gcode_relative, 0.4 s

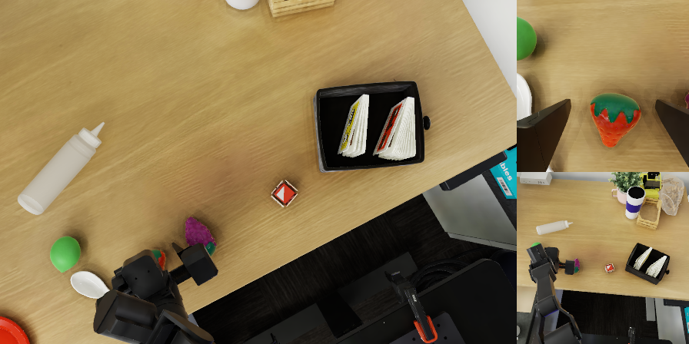R 475 247 26, 57 8 -82, 1 -100 -9, 86. Camera 484 36 858, 5 -2 -100, -48 -88 0

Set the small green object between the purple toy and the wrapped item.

G91 G1 X9.1 Y32.7 Z40.8 A-0.4 B-6.2 C6.3 S85.9
